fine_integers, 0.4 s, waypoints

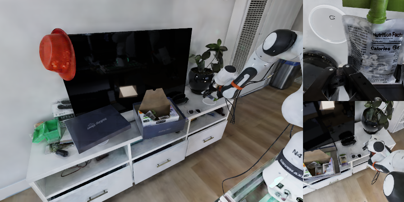R 683 -305 615, 48 -14 -87, -7 98 -19, 58. Camera -40 615 1229, 74 -40 -53, -47 -88 1
68287,-30462,61469,-1585,26362,-2352,5763

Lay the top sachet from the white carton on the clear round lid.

73419,-39029,56470,-1537,26319,-2189,1800
